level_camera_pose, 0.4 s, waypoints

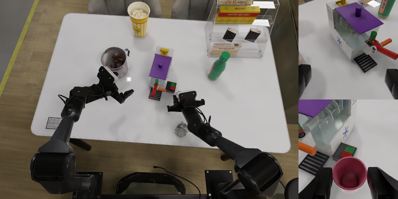R 152 848 362, -16 55 82, 98 -1 20, 40. L -105 777 392, 65 53 55, 65 0 -76, 89. Camera 978, 1 92 38, 100 -1 0
R538712340484555582598499520040 L474694348565553555565500424089

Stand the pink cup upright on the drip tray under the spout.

R519727340476556579596499529027 L474694348565553555565500424090
